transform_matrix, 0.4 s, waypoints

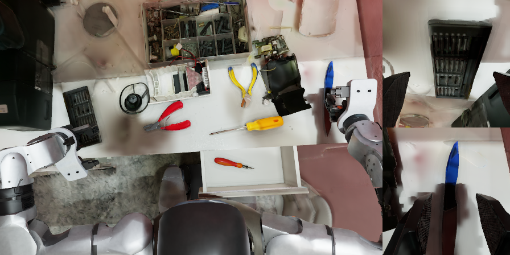R 272 -332 69, 69 -12 -71, -7 -99 10, 41. L 223 301 65, 29 4 -96, -22 98 -2, 81. Camera 151 -6 703, 11 5 -99, -6 -100 -5
right matrix: 0.720 -0.074 0.690 0.272 0.018 -0.992 -0.125 -0.332 0.693 0.102 -0.713 0.069; gripper: 0.041
left matrix: -0.934 -0.215 0.285 0.223 -0.212 0.976 0.045 0.301 -0.288 -0.018 -0.957 0.065; gripper: 0.081

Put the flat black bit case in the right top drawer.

right matrix: 0.719 -0.075 0.690 0.272 0.017 -0.992 -0.125 -0.331 0.694 0.102 -0.712 0.069; gripper: 0.040
left matrix: -0.938 -0.213 0.273 0.232 -0.203 0.977 0.062 0.308 -0.280 0.003 -0.960 0.013; gripper: 0.082
